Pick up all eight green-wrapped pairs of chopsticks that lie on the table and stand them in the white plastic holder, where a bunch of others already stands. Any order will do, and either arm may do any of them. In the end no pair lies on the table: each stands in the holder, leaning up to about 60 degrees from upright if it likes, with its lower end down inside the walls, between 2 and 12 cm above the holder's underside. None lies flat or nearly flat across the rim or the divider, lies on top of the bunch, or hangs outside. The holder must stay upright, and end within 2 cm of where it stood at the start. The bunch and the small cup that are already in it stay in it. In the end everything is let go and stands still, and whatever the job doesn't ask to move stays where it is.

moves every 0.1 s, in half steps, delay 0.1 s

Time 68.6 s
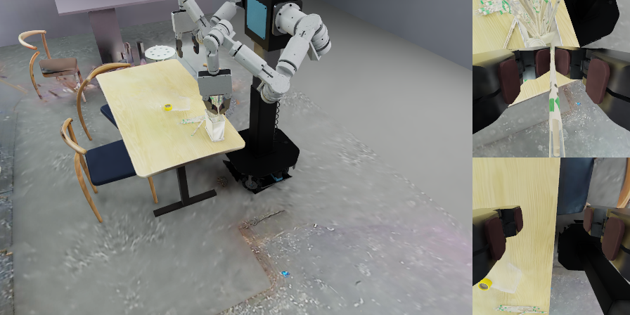C542 R419752787501600500589499547101e457706759 L477748610502595531600496505015e544682562

L501538512e502530510
L500534513
L500526509
L503522508
L502518505
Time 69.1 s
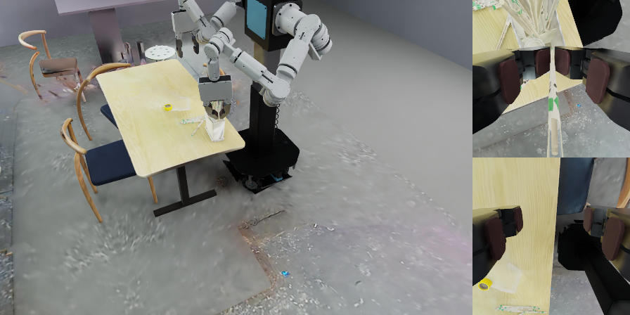C542 R419752787501600500589499547101e457706759 L478756612502595531600496505015e545688563

L500516504
L500514504
L500514504
L500512504
L501510503
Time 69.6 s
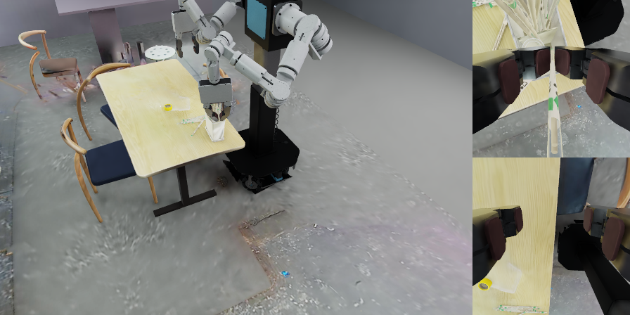C542 R419752787501600500589499547101e457706759 L477760613502595531600496506015e546690564

L502504501
L500502500
hold
hold
L502500501500500500506
L500500500500500500506
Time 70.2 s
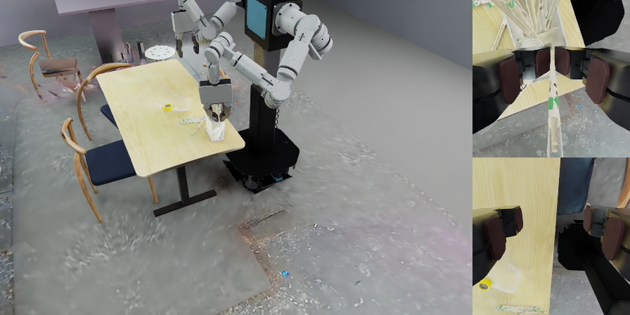C542 R419752787501600500589499547101e457706759 L478761613502595531600496505017e546690564

L500498500
L500498500500500500505
L500484496500500500507
L500470491
L500456487500500500505
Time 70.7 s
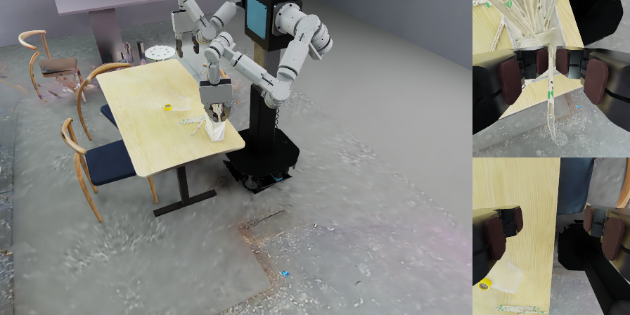C542 R419752787501600500589499547101e457706759 L478760613503595531600496505021e546690564

L499446484500500500506
L496436480500500500506
L497432479500500500506
L496422476
L498414472500500500506
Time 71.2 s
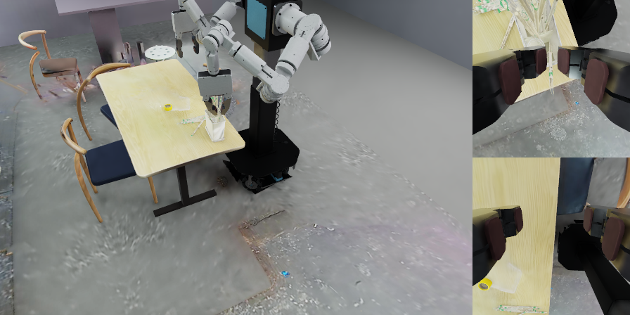C542 R419752787501600500589499547101e457706759 L478745608503595531600495505027e543680563

L484412479500480496518
L470416488503460490511
L458436499504446484533e454470531
L450454506503436479535e447484539
L447468521505432480538
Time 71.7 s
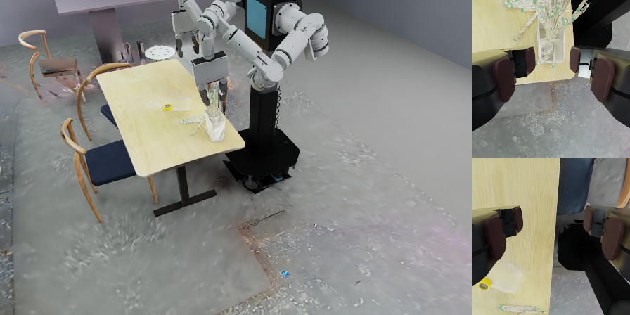C542 R419752787501600500589499547101e457706759 L471725605502594533592485537069e535668566

L447476521503432479528
L446482524503432479510
L444486528505432480500e461504539
L443496534504432482500e461518543
L439504546504432482500
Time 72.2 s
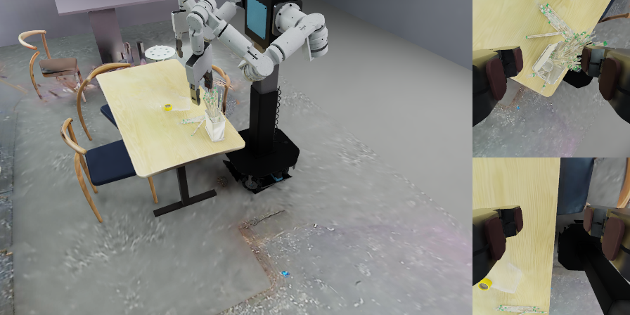C542 R419752787501600500589499547101e457706759 L457720610496593536544469584101e526666574

L438516549504434482505
L436522553504436484500
L435536559500436487500e466544555
L435548564497438487500e464554565
L437560569497442487500
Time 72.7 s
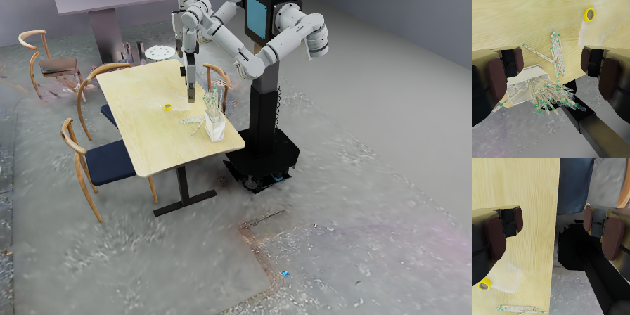C542 R419752787501600500589499547101e457706759 L439726623487594533480465592102e518672585

L439566566495442488500
L443572561494442490500
L447574558494442490500
L454574557493438492500
L459574556492436494500
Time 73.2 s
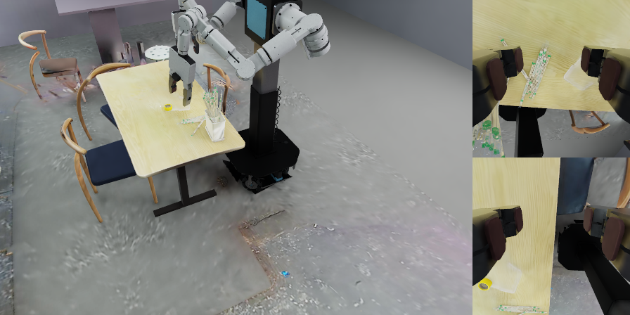C542 R419752787501600500589499547101e457706759 L423744638481596518429474565102e510683602

L465574556495436497500
L469572554496434498500
L475570555497434501500e496530558
L479568556497434505500e498528553
L482564549500440509500
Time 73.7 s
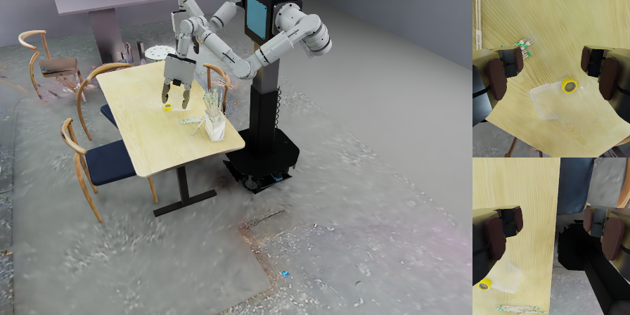C542 R419752787501600500589499547101e457706759 L413762651476597500403476509102e508692620

L489560550502448510500
L496546536501466507500
L501534525500480504500
L500516509501490503500
L501506503
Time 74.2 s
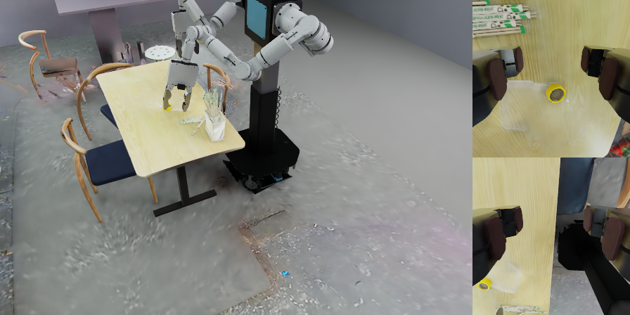C542 R419752787501600500589499547101e457706759 L411775659471595490408469474102e509701631

hold
hold
hold
L487502487
L473504473
L467514459
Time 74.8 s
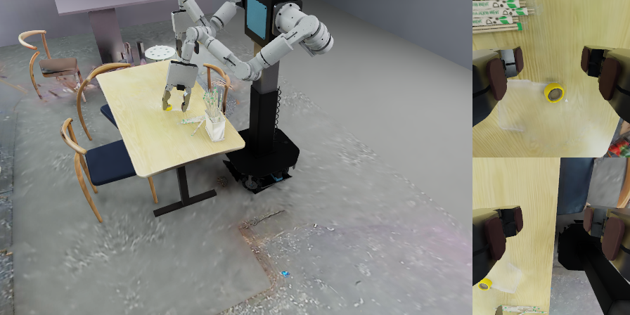C542 R419752787501600500589499547101e457706759 L409776659470595491409469474102e509701631

L460520455
L475532465
L486538479
L495532491e502500487
L504524497e502502487
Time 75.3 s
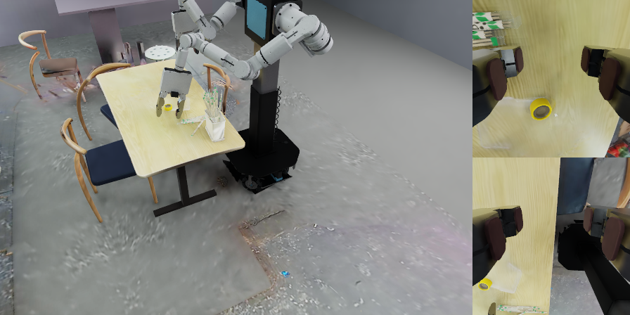C542 R419752787501600500589499547101e457706759 L402781651470595491409469474102e508698629

L504512497
L503504499
hold
hold
hold
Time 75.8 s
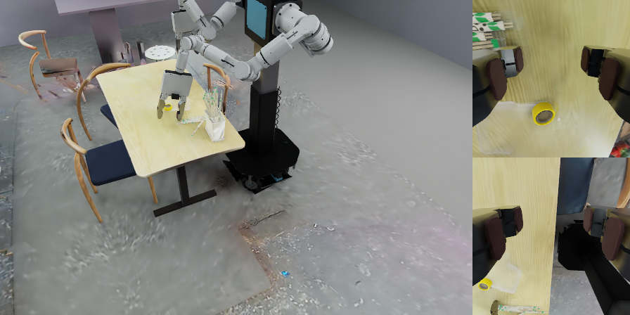C542 R419752787501600500589499547101e457706759 L403784651470595491409469474102e509699627

L504500493
L506500487
L521502495
L532502507501498498500
L547502517502496496500
L557502519500494496500
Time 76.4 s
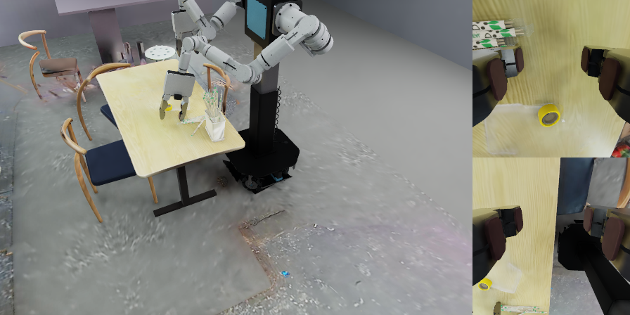C542 R419752787501600500589499547101e457706759 L408784650471595491409470473102e511702626

L561504521499494497500
L562504524501494498500e528548520
L562504524502496496500e530548526
L563506527504496496500
L548504519
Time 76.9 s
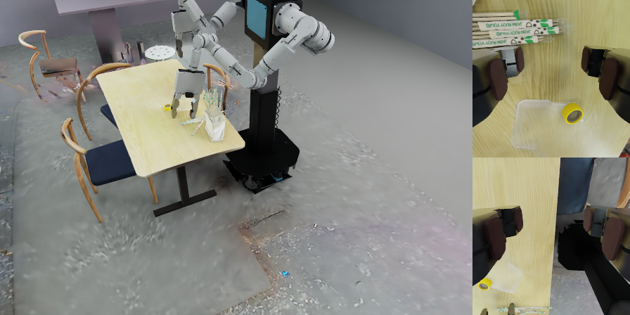C542 R419752787501600500589499547101e457706759 L424785655475596490409473468102e517712629

L534504512501498498500
L517502506e511518528
L504500502e508514529
L502482505
L501462503
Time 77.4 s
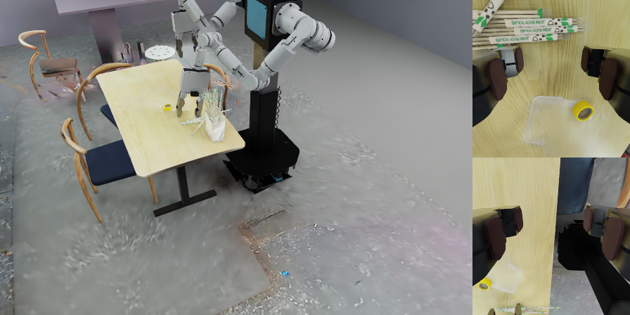C542 R419752787501600500589499547101e457706759 L430785657476597490410474466102e520716632

L523440520508502497500
L545424540516504495500
L566422551522512491500
L580426555526520488500
L585428549531526486500e494488472
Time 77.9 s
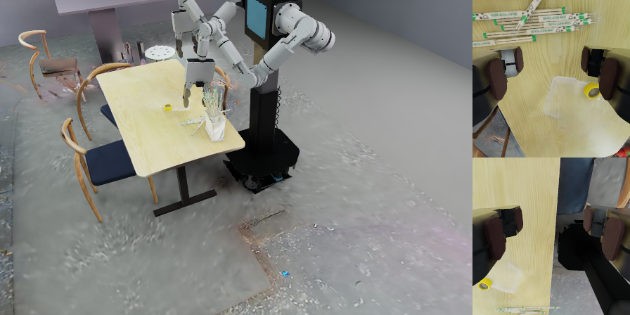C542 R419752787501600500589499547101e457706759 L443770666483598504406485469102e518714634

L589430542534528486500e493486456
L590432525534532490500
L590432525538536492500
L589438519540538495500e517508444
L589442515545540500500e528514425
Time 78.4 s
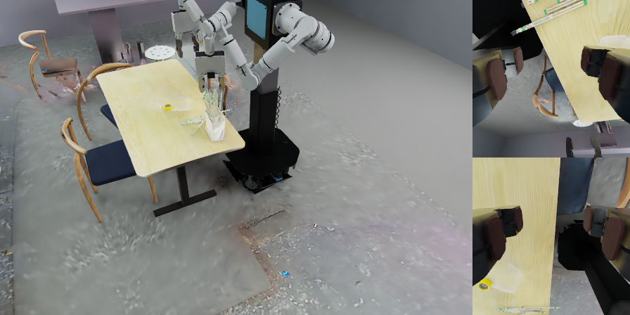C542 R419752787501600500589499547101e457706759 L468751677500592539400501498102e519714627

L589452500546538507500
L586458498549536513500
L586470493552534521500e582558442
L582476492553530528500e596564445
L578496483549524536500
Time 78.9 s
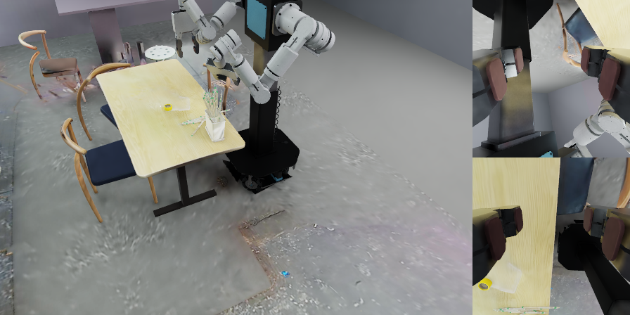C542 R419752787501600500589499547101e457706759 L490739678510567574408479532102e534724613

L571506484551518541500
L563524485548508548500
L555540483543498553500
L545562486533486554500
L533578487529476554500
